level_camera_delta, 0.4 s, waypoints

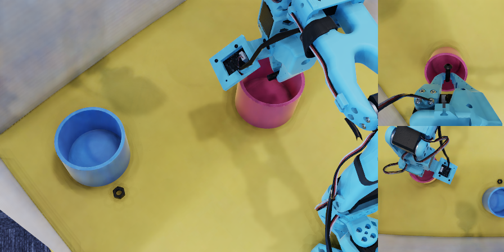R 103 448 313, -1 100 7, 36 6 -93, 7. Camera 526, 0 89 45, 100 0 0

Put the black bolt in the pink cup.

R492524499503498501493
